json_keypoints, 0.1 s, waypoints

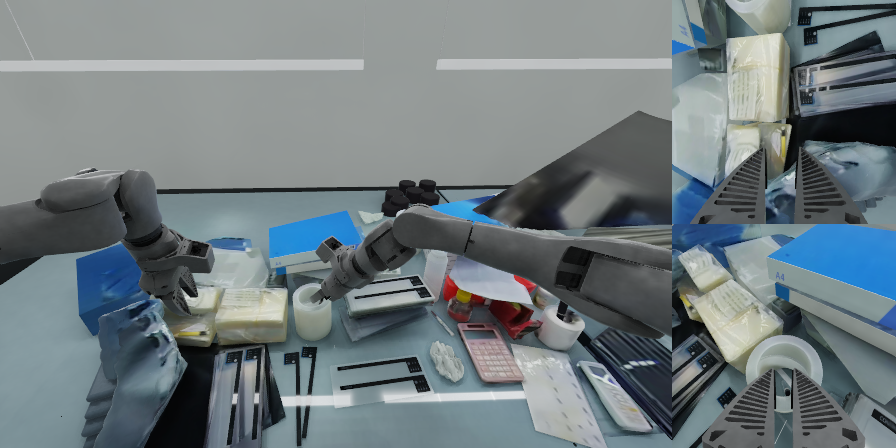R 446 82 140, 39 47 -80, 76 -65 -1, 22. L 349 377 216, 26 8 -96, -96 -6 -27, 40. Base. Camera -115 26 699, 87 0 -50, 0 -100 0
{"right": {"points": [399.8, 25.8, 235.0, 430.3, 95.4, 139.7, 462.1, 68.4, 139.4]}, "left": {"points": [317.9, 367.5, 331.5, 320.4, 375.0, 208.1, 378.0, 378.4, 224.0]}, "base": [0.0, 0.0, 0.000]}

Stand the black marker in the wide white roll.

{"right": {"points": [389.0, 16.3, 264.8, 420.0, 85.7, 169.6, 452.3, 58.1, 169.5]}, "left": {"points": [318.2, 367.3, 330.9, 320.9, 374.5, 207.5, 378.5, 378.2, 223.5]}, "base": [-0.6, -0.3, 0.001]}
